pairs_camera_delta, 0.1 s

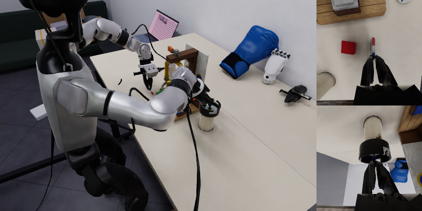R 181 -12 715, 62 45 64, -29 -63 72, 6. L -42 -85 936, 13 92 37, -92 25 -31, 6. Camera 585, -1 -76 -65

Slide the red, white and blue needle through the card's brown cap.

R: position x=+1 y=+1 z=+2 rotation rx=+0.5 ry=-0.1 rz=+0.2 grip=-6 | L: grip=-6
